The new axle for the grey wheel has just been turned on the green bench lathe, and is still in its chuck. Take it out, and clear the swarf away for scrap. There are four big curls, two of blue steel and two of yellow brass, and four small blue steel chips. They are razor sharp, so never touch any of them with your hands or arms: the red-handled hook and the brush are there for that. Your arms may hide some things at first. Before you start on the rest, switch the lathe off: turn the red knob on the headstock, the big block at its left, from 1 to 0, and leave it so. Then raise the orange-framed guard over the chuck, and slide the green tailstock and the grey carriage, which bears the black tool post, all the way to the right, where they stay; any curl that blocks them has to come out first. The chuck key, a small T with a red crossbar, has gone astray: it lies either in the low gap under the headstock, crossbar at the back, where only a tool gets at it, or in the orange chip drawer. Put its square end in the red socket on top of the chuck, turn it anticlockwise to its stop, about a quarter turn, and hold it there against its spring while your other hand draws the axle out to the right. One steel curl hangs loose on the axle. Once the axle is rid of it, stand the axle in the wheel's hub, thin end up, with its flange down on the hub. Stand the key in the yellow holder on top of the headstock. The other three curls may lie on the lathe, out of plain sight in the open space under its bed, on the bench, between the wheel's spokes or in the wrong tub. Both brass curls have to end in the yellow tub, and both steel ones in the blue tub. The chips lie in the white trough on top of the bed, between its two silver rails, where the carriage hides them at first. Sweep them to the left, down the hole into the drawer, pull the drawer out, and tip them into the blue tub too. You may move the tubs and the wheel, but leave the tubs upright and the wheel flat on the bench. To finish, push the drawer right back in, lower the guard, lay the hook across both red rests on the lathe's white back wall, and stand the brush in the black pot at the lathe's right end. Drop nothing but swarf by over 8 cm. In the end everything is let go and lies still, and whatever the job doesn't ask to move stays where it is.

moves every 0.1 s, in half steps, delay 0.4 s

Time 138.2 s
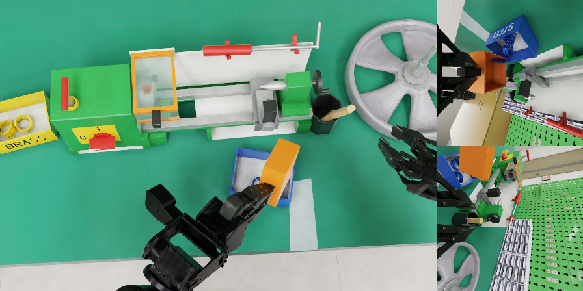C570 R579727340438525575577499564029e642668232 L523734316567541562509413548016e444722206

L480508505480476465490
L484506505487482473490e497498490
L492506502493492486490e480498501
L502504496
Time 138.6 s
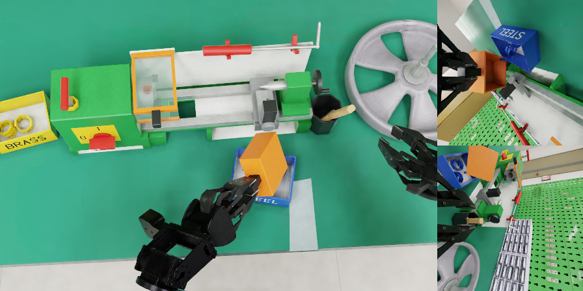C570 R579727340438525575577499564029e642668232 L517735320564530570463432563016e449721200

L512494495507510512490
L518494493513518527490
L529490490522528541490e425500554
L537488488529536552490e414496569
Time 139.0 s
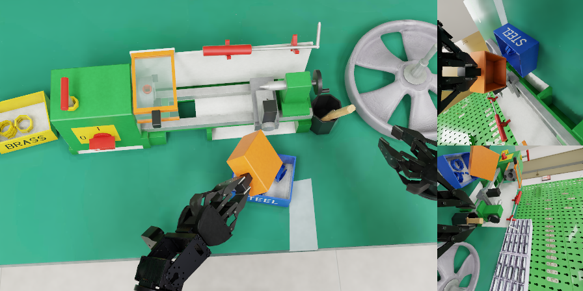C570 R579727340438525575577499564029e642668232 L513737321561527575447444564016e450721197

L541490480538544564490
L544492472544548569490
L538498470544540571490
L532500474542532570490
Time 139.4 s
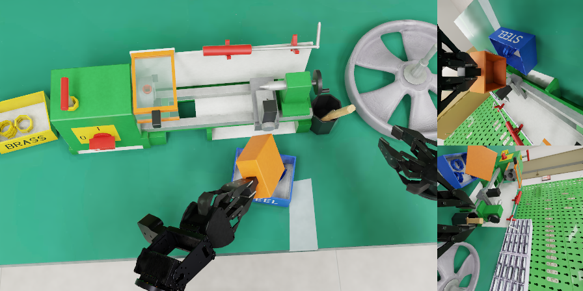C570 R579727340438525575577499564029e642668232 L517736319564534569471427562016e442721203

L507500476540516568490
L477502485542502568490
L440522491538490570490
L410534501538482572490e487496477
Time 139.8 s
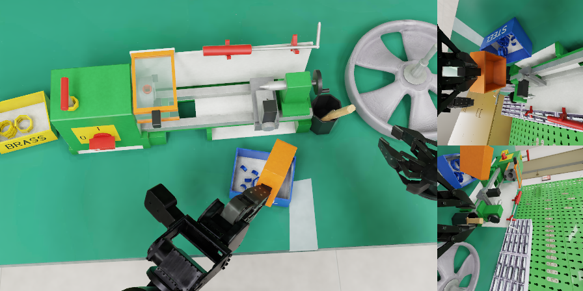C570 R579727340438525575577499564029e642668232 L523736315561548563531412537016e430719215

L399560510532476576490e501500480
L403584517524472577490
L431590522516476569490
L452588527513480563490
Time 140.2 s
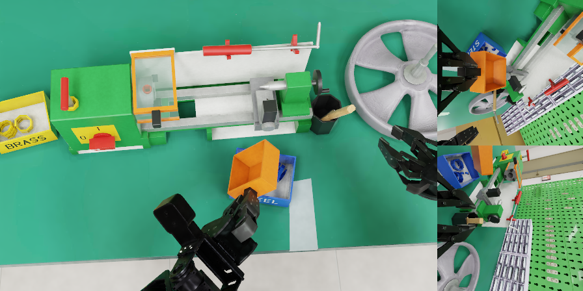C570 R579727340438525575577499564029e642668232 L513737314530551581574434513016e428718218

L472574527507486550490
L487564521504492538490
L495550524503496522490
L497546524502498508490
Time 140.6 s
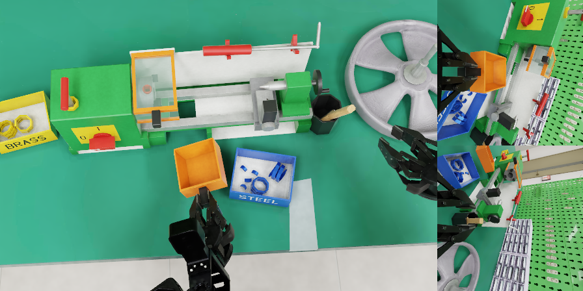C570 R579727340438525575577499564029e642668232 L495752319488540591595479522016e432719217

L499522516
L498506506
hold
hold
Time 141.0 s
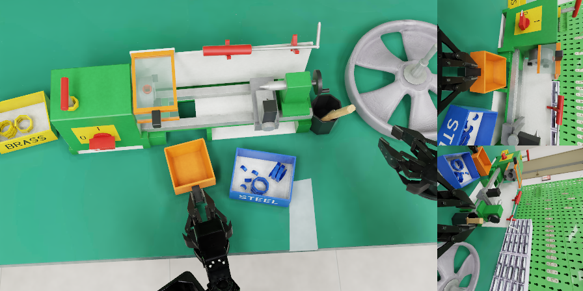C570 R579727340438525575577499564029e642668232 L492765324474532591596500527016e440721222

L499500510
L499502518
L497502522
L495502518
L497502518500506500490
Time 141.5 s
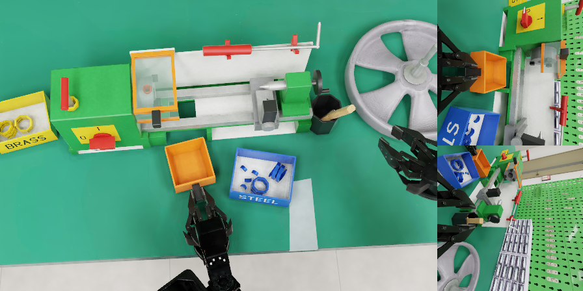C570 R579727340438525575577499564029e642668232 L492767325474532591596501527016e442722223

L501502518500514500490
L489502513500518502490e459488516
L486502507500520502490e451486511
L488502505500518502490
